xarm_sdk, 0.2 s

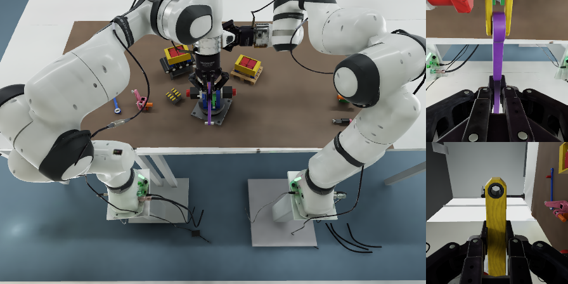R 479 34 294, -2 100 0, -1 0 -100, 23. L 195 35 298, -31 -2 -95, 2 -100 1, 10. Camera -294 6 982, 42 2 -91, 1 -100 -2
right.set_servo_cartesian([479.2, 33.9, 294.2, -90.0, 0.6, 1.0])
right.set_gripper_position(217)
left.set_servo_cartesian([195.0, 34.8, 298.0, 179.4, 18.1, 1.2])
left.set_gripper_position(95)

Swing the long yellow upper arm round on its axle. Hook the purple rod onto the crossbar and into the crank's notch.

right.set_gripper_position(3)
left.set_servo_cartesian([199.1, 35.0, 305.8, 180.0, 22.8, 1.0])
left.set_gripper_position(0)
